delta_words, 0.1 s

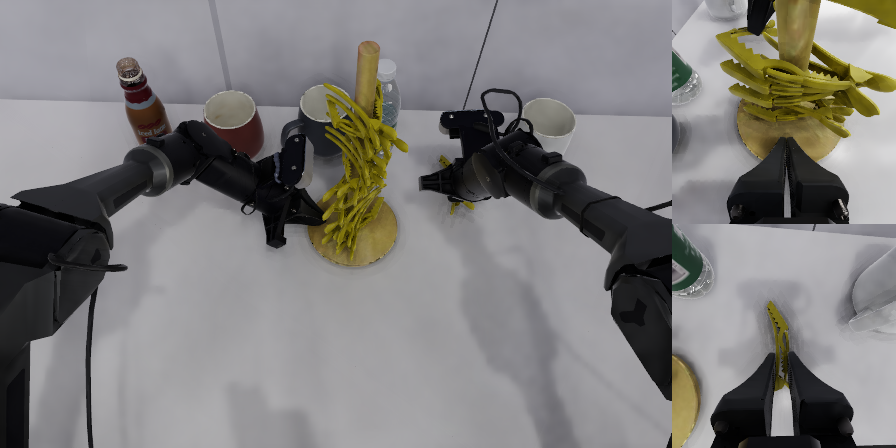R 198 659 481, -1 88 48, 100 -2 4, 12. L -16 675 430, 72 70 1, -1 2 -100, 0. Camera 695, 2 85 53, 100 -2 0

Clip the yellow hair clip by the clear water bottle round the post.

R left 5 up 5 near 29 tipaway 1 ccw 13 tipleft 1 close 12 L left 4 down 9 near 2 tipnear 1 tipleft 1
